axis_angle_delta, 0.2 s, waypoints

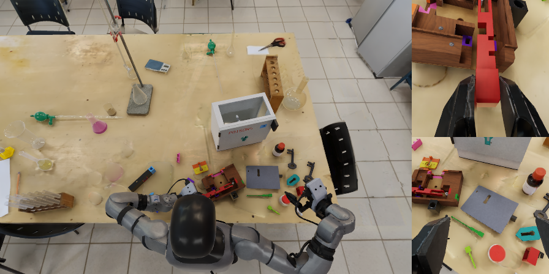R 168 -342 251, 68 42 -61, 51 -86 -2, 80. L 174 4 45, 24 -81 -53, -87 -42 25, 20. Camera -12 -25 1024, 44 1 -90, 0 -100 -1

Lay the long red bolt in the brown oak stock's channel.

right position: 0.0 0.0 0.0
left position: 0.3 0.1 -0.6; rotation: 0.42 -0.90 0.08 1.0; gripper: 0.7
